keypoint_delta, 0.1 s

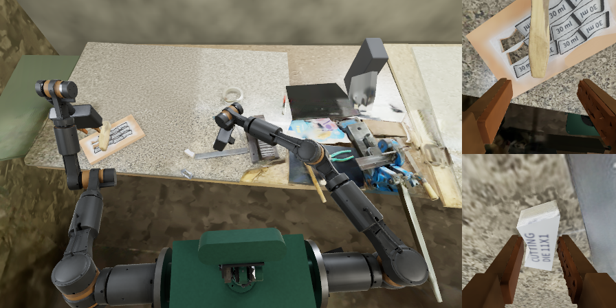R -54 972 590, -26 96 9, -30 1 -95, 22. L -561 844 569, 0 99 12, 100 -1 10, 44. Camera 996, 0 88 48, 100 0 0

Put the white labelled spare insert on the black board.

R500479500499500493503500506 L500500500504500500496500500
